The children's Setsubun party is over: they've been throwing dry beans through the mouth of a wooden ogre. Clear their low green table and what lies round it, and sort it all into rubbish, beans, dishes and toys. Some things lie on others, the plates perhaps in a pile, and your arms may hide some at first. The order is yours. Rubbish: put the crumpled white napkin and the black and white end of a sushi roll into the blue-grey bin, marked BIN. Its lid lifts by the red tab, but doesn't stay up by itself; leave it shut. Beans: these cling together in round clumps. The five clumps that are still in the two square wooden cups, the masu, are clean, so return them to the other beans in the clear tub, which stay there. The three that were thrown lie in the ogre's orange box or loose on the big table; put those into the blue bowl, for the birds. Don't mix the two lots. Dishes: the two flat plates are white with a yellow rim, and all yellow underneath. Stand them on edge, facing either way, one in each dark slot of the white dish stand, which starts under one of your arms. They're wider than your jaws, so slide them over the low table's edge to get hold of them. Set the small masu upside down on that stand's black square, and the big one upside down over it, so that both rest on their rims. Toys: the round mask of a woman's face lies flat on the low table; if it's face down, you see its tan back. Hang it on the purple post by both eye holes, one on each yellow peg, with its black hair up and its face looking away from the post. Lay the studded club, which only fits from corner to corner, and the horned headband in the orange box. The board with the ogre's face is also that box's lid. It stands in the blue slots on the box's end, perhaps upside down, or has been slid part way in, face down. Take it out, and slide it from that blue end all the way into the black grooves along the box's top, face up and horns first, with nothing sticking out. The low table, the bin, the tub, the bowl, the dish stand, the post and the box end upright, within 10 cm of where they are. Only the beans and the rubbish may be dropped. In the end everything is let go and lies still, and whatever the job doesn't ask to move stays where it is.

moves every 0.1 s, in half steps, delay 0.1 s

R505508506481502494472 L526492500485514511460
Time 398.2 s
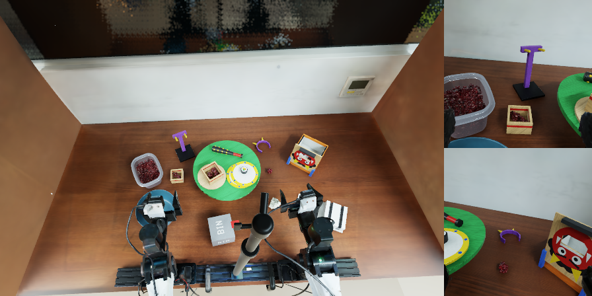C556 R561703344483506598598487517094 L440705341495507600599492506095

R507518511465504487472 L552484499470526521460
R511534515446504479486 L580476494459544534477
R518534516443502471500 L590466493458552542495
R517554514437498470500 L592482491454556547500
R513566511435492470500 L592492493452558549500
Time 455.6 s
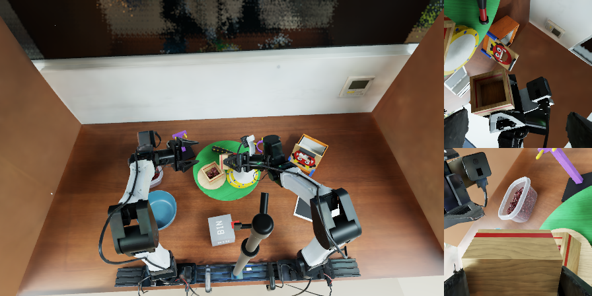C556 R503701369410535525543572554055 L472690374588531536504420560075

R652550469473550450490 L440480480536490559500
R656556473475550444490 L423488473537488577500
R662564470472550440490 L409494469537488591500
R666576468470546439490 L396498462534492599500
R670580468466544437490 L390500458530496606500
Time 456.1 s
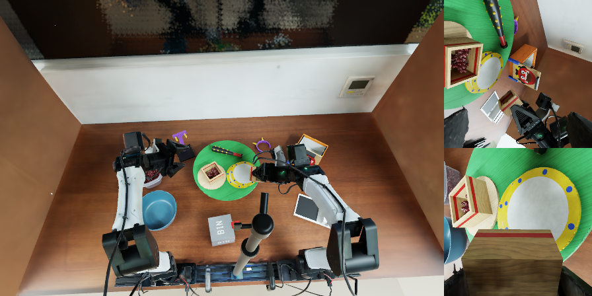C556 R533713360438571533577562513055 L461684366570553548533417545075

R671580456464538437490 L385510451522500608500
R670580448462536439490 L384518445516502609500
R665576440460530444490 L380514441510504609500
R658576431457528446490 L379512437506504608500
R634568427460520456490 L386512441500504600500
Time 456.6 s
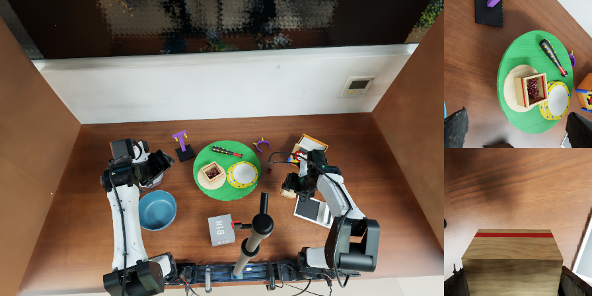C556 R565728351475595519592529475055 L444682355528575560578446532075

R614560427462514463490 L394516442495502591500
R588542437469508469490 L407522455489498575500
R571530445475504472490 L417522468488498565500
R544518458484500481490 L438522482486496544500
R525514465487500489490 L456526486487496527500
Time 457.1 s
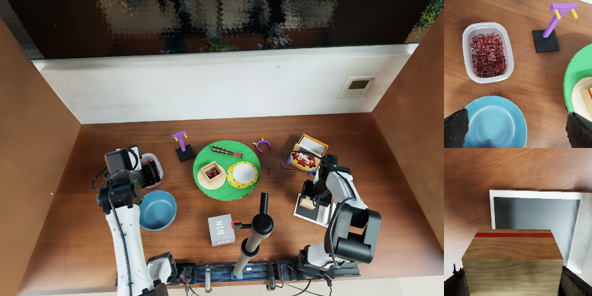C556 R584735343496600505593506463055 L430678348492575565595487527075

R511514469489500493490 L471528491487496513500
R505512473489500495490 L479528492489496509500
R505512471492500497490 L481526494490494505500
R503512474492500497490 L483526494490494505500
R502510478492500499490 L485520495492496503500
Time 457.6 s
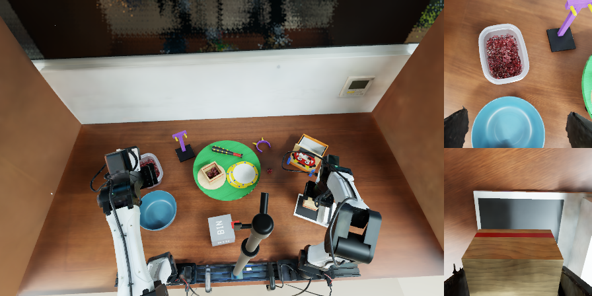C556 R586735342499600502593502463055 L426679347485576563596496528075

R501504486 L492514499494498503500
R501502494 L496508500
R502502496 L498508502
L500506502
L502504502
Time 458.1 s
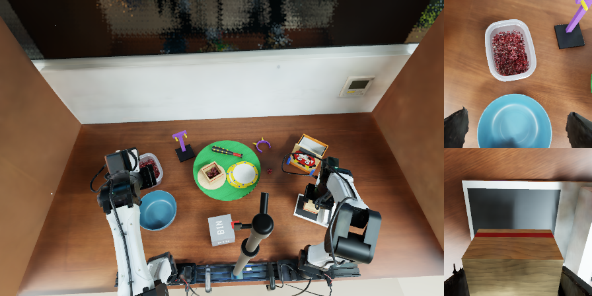C556 R587736340500600500593500463055 L425681346483578561596498529075

hold
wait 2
R497526490496500502490
R496552478492500503490
R496558482492502503490
R499550492
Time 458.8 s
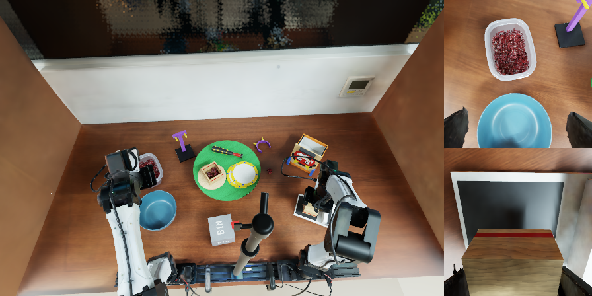C556 R586741337499600497593500463055 L425681346483578560596498529075

R503530512504500500490
R506518522510500497490
R506510518506500497490
R503506508
R500506504
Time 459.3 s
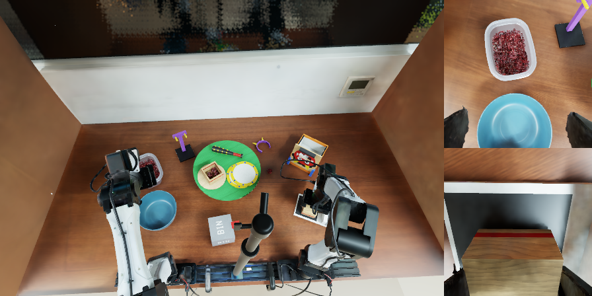C556 R587746338500600499593500463055 L425681346483578560596498529075

R501504506
R501504506
R501504506
R501502506
R501502506
R501502506
R501502506
R503502506
R503502506
R503502506
R501502506502500500520
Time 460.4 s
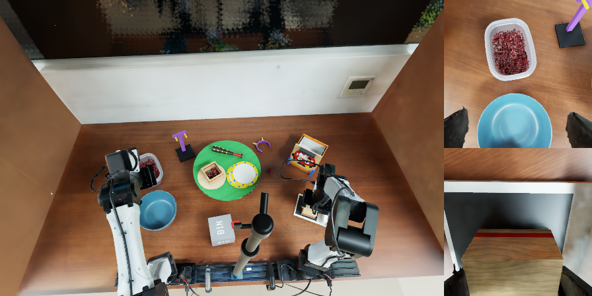C556 R587746338500600499593500463055 L425681346483578560596498529075

R501502506502500500520
R500502504502500500517
R500496498
R500494498
R498494498
R498494498
R500494498
R500494500
R500496500
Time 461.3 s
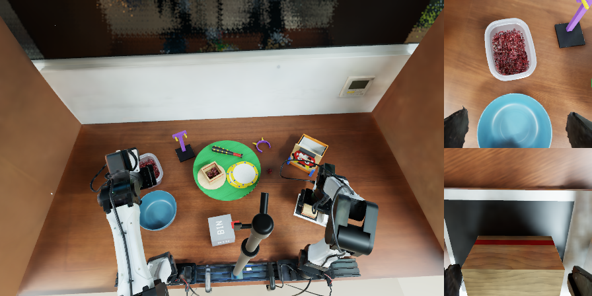C556 R587747339500600500593500463074 L425681346483578560596498529075

hold
hold
hold
hold
hold
R501470510506500499500 L539522510498504498519
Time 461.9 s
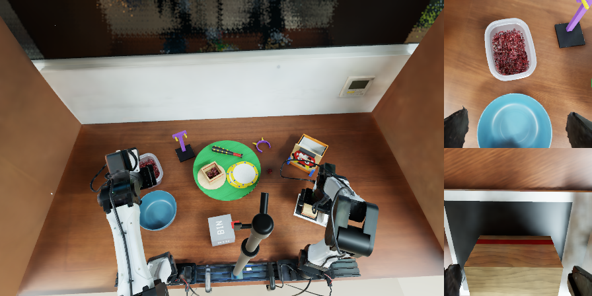C556 R587747340500600501593500463074 L425681346483578560596498529075

R504440522512500497500 L578544521496510496519
R505404536529496491500 L615564525496504498509
R507382550543494486500 L623568526498490502500
R500360546558488480500 L619570525505474508500
R492350539566484478500 L609572524511458513500
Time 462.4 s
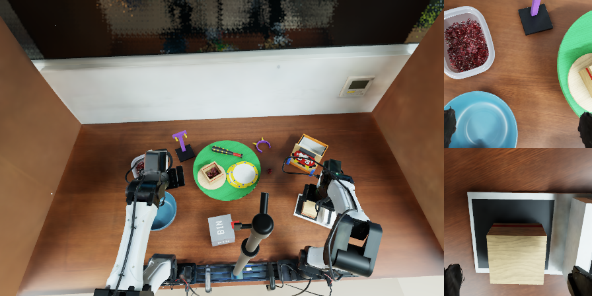C556 R588732342505599515593501463074 L448692351491580560599498517094

R487342527570482475500 L605562528524448518500
R486344517570482475500 L604546534538444518500
R487366507560484476500 L598542537548444520500
R488384499550486479500 L592542537556448519500
R490418499535490485500 L578532541557454513500
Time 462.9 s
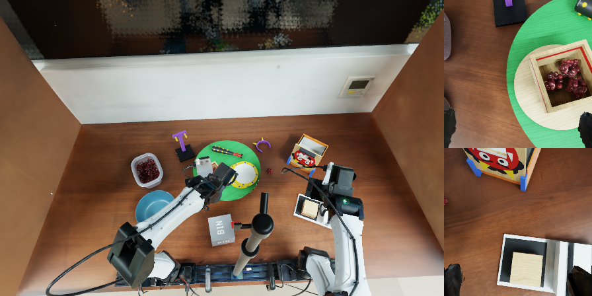C556 R585702344515579560596502474074 L477711356471572563594510533094

R494440503525492488500 L570516543557462507500
R497462508515494491500 L546494540554470499500
R499478510507496493500 L531484533550476495500
R501486510504498496500 L514472523538484496500
R501486510 L510468517526490496500
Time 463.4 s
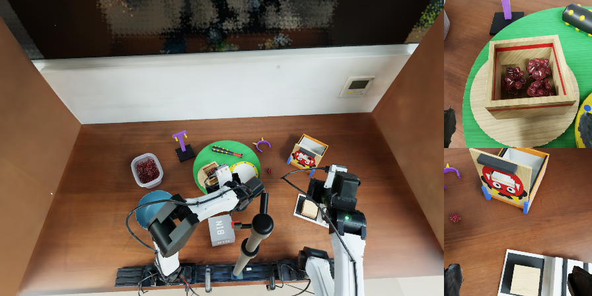C556 R583694342516569571597500478074 L488721360454554571586507551094

R501486510 L509470515518494496500
R501486510 L511472513514496497500
R503486510 L511476511512498499500
R503488508 L509480509510498501500
R501492506 L507486507508500501500
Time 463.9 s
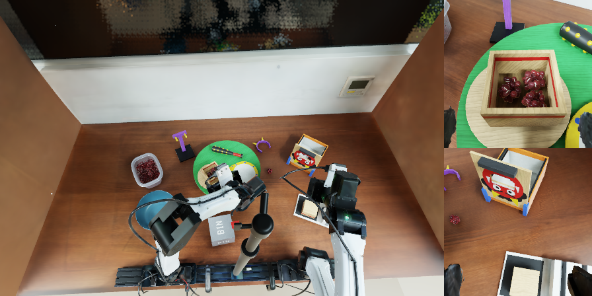C556 R583693343517568571598499478074 L489718362453549573584501554094

R500496502 L504492504
L502496502
hold
hold
hold
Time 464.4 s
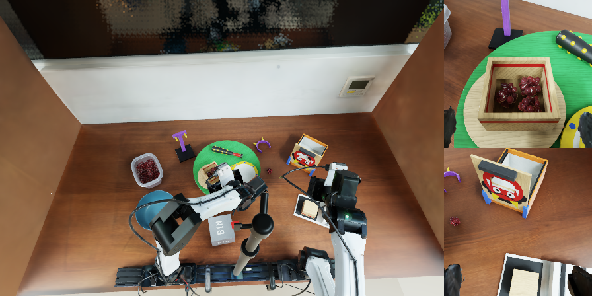C556 R583692343517568572598499478074 L490717362452547574584500554094

hold
L485516513498498502500
L470532525496498504500
L462538526493498509500
L450546521487498513500
L455544514485500513500
L461542512485502513500
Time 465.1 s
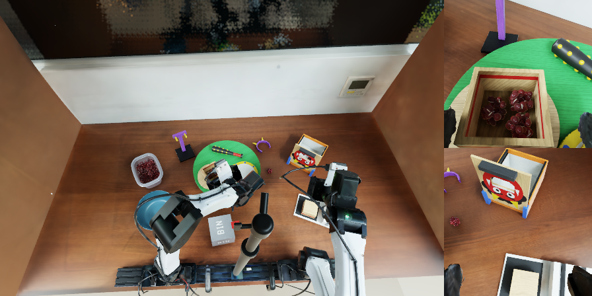C556 R583692343517568572598499478074 L488719369453545576583495555094

L467534515487504509500
L474526519490504505500
L477524508488504505500
L480526498487502507500
L481526492486502505500
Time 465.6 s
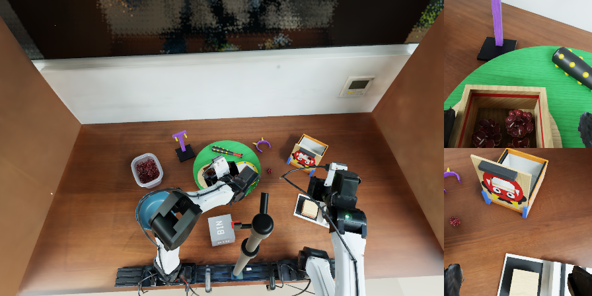C556 R583692343517568572598499478074 L486720374453544576584495554094

L483526492488502503500
L483524492490500503500
L481524492490500503500
L483520494492500503500
L489514495
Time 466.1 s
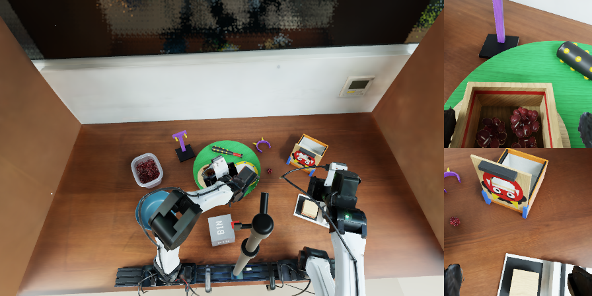C556 R583692343517568572598499478074 L485722373453546575584498554094

L496504496
L500500498
hold
hold
L500496500502500500460
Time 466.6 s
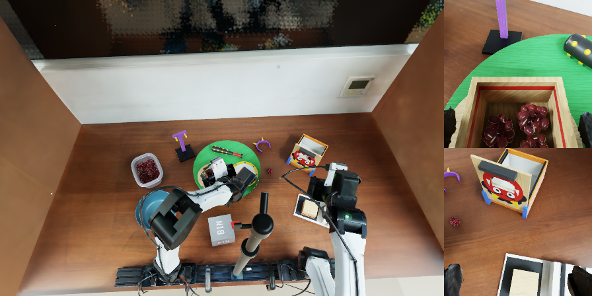C556 R583692343517568572598499478074 L484723373453547574584500554094

L500496500502500500460
L500496500502500500460
L500496500502500500460
L500496500502500500460
L500496500502500500460
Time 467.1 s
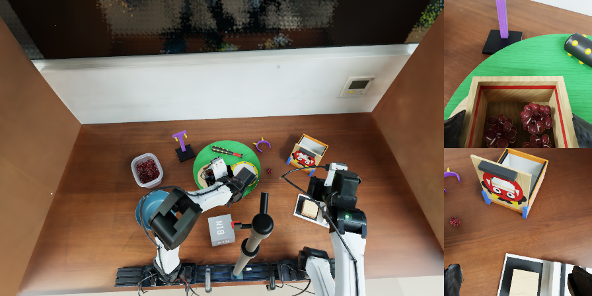C556 R583692343517568572598499478074 L484724372453547574584500554070

hold
hold
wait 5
L499458506503498494490
L499418512507498489490
L462394528503492472490
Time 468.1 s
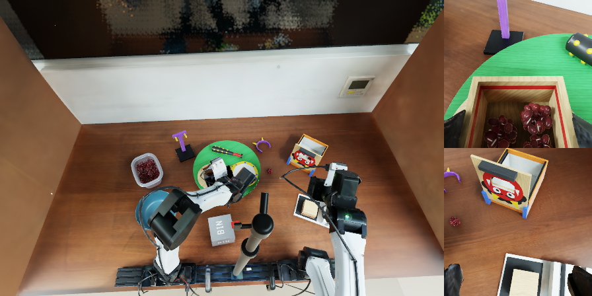C556 R583692343517568572598499478074 L483723372452548574584502554070

L430380549502486454490
L386418543490480441490
L370462530482484433490
L373504520481488427490
L381522515485490423490
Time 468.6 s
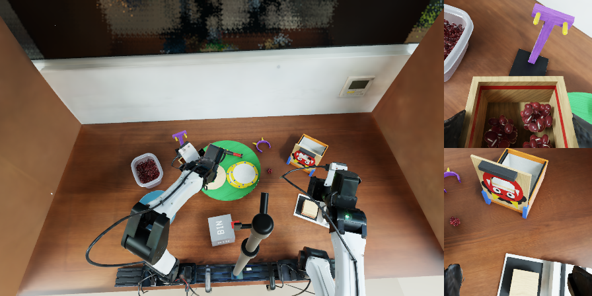C556 R583692343517568572598499478074 L458708377456563563571481568070

L393548514490494421490
L399568518496494418490
L412554528508500419490
L421536540518504420490
L453528539518512420490
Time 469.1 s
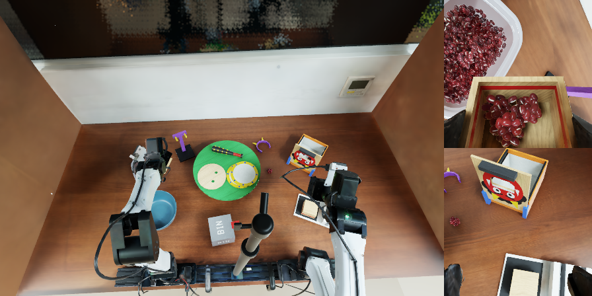C556 R583692343517568572598499478074 L426715380479578559541453578070

L479524534516518420490
L499510534518518418490
L502488540520514418490
L500478538520508418490
L499476532516504418490
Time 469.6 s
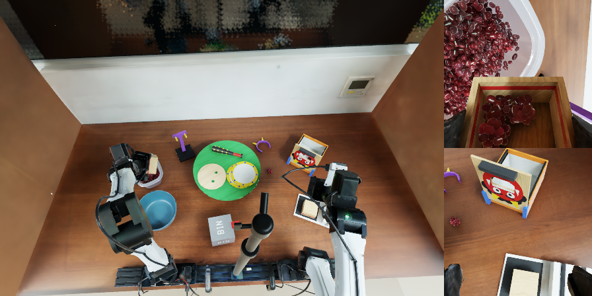C556 R583692343517568572598499478074 L415723382514576563514435575070

L500482522514500414490
L498484518512496414490
L501488510510492411490
L502494504505490409490
L500488504508488411490
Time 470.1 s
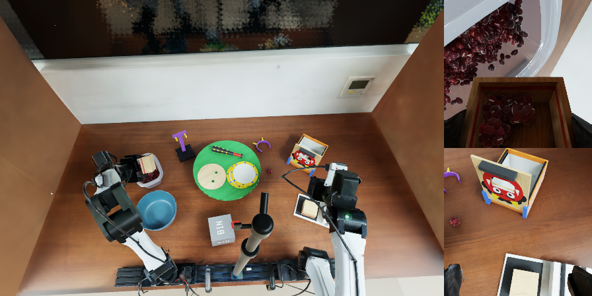C556 R583692343517568572598499478074 L411726383542561567476436573070

L497482506512486416490
L500476504511488429490
L512484495506494435490
L514480497505500449490
L510474501507504463490
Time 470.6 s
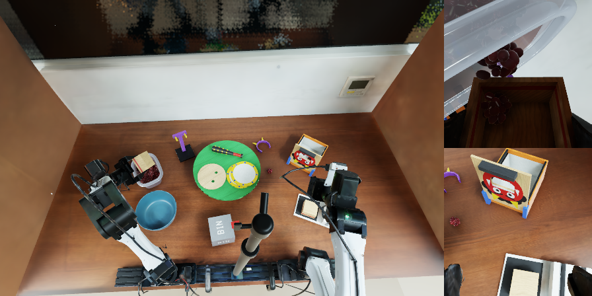C556 R583692343517568572598499478074 L408723384551539576448444564070

L508480501505504473490
L506488501504506480490
L506494499502506482490
L506496497503506486490
L506496497501506486490
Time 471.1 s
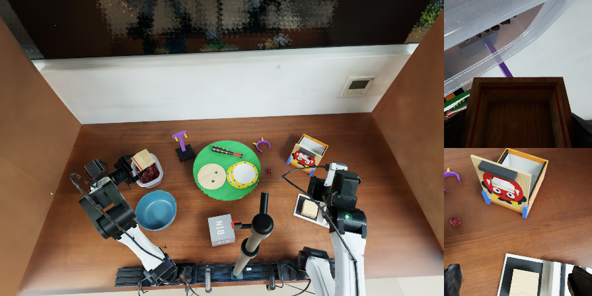C556 R583692343517568572598499478074 L409721384554534577443447563070

L504498498501504486490
L502496502503504490490
L500494502503502494490
L498490504
L496490504
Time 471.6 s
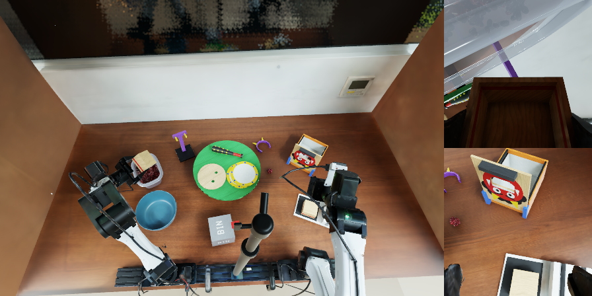C556 R583692343517568572598499478074 L410722384557531576441451564070

L496494504
L494496505
L496498502
hold
hold
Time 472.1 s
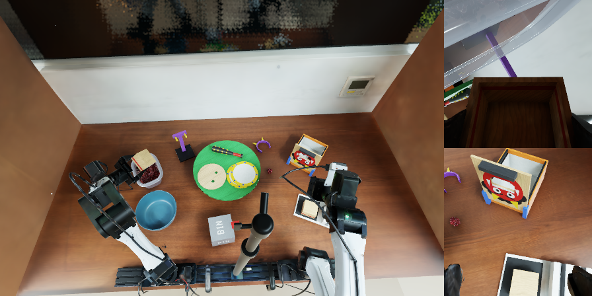C556 R583692344517568572598499478074 L409721384557530576441450564070

hold
R473518509496486504520 L519468486501498514490
R443536517493472509520 L538436474505496528490
R398548528492450517509 L591426463506502540490
R368560529490436523500 L633430463509510547490
R348560529495428529500 L666472470508520541490
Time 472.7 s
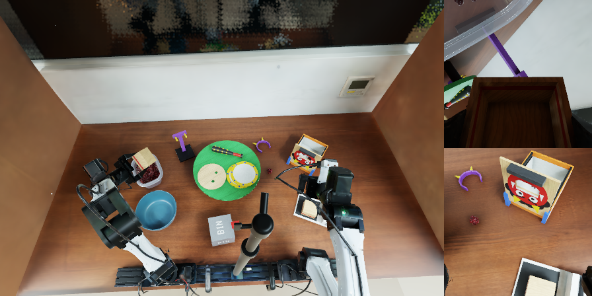C556 R574693348503567574600503494094 L416711381553534578447441561070

R340556525499424532500 L664504472508522537490
R335548520501424536500 L656524469509524529490
R333546514502424538500 L654524467513526527490
R330542504502426540500 L647516460516526523490
R331540496502426542500 L644512454518526518490
